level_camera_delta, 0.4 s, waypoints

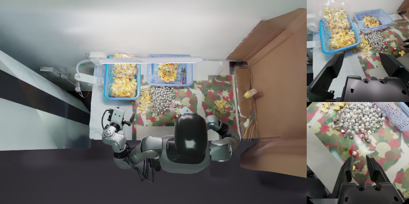R 165 1072 167, -43 79 42, 69 -1 73, 29. L -140 950 164, 34 58 73, 92 -4 -40, 82. Camera 1129, 0 98 22, 100 0 0

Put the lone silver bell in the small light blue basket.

R499516485497494499499 L500500500
